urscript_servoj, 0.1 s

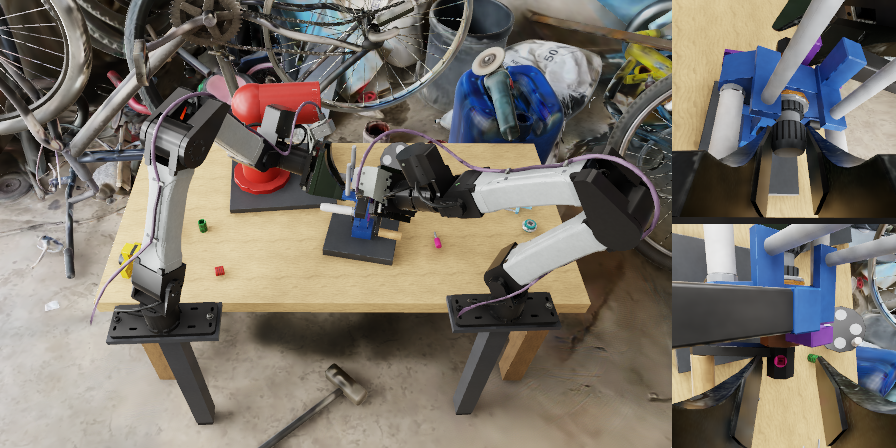R joints 52 63 26 2 10 -43, 232 -120 558, 63 53 -57, 75 -21 63, 47. L joints -32 118 61 22 74 9, 265 -26 545, -31 -94 -16, -88 23 41, 28. Camera -578 26 1402, 66 -3 -75, -4 -100 0
servoj([0.9032, 1.0936, 0.4462, 0.0305, 0.1685, -0.7590]) # right
rq_move(118) # right
servoj([-0.5613, 2.0547, 1.0710, 0.3796, 1.2863, 0.1541]) # left
rq_move(173) # left

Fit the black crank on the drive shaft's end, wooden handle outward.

servoj([0.9361, 0.9967, 0.4709, -0.1719, 0.1928, -0.7095]) # right
servoj([-0.5666, 2.0607, 1.0697, 0.3966, 1.2890, 0.1565]) # left
rq_move(255) # left
